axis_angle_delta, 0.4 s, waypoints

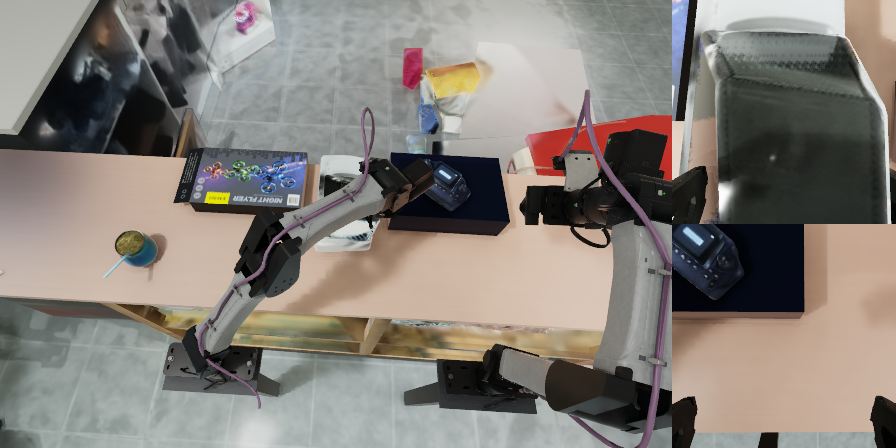R 281 -356 310, 47 -1 -88, 0 -100 2, 89. L 373 -10 145, 49 25 -84, 9 -97 -24, 84. Camera -86 30 909, 46 2 -89, 6 -100 1

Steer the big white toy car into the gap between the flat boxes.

right position: 0.0 0.1 0.0; rotation: 0.54 -0.66 -0.52 0.2; gripper: 8.9
left position: 0.7 -1.1 -0.1; rotation: -0.90 -0.44 -0.08 2.9; gripper: 8.2
